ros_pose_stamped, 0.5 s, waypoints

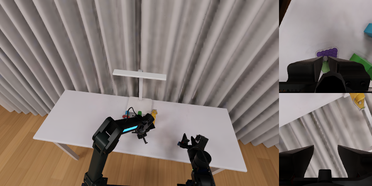R 258 -249 230, 96 2 -29, 11 90 41, 48. L 327 34 71, 20 5 -98, 87 46 20, 10. Camera -80 12 983, 65 4 -76, 7 -100 1
right_pose: {position: {x: 0.2582, y: -0.2494, z: 0.2295}, orientation: {x: 0.170, y: 0.785, z: 0.138, w: 0.579}}
right_gripper: {position: 0.0475}
left_pose: {position: {x: 0.3274, y: 0.0336, z: 0.0715}, orientation: {x: 0.514, y: 0.851, z: 0.073, w: 0.071}}
left_gripper: {position: 0.0100}

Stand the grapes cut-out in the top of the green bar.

right_pose: {position: {x: 0.2582, y: -0.2495, z: 0.2295}, orientation: {x: 0.171, y: 0.785, z: 0.141, w: 0.578}}
right_gripper: {position: 0.0479}
left_pose: {position: {x: 0.3955, y: 0.0682, z: 0.1339}, orientation: {x: 0.244, y: 0.896, z: 0.006, w: 0.370}}
left_gripper: {position: 0.0000}
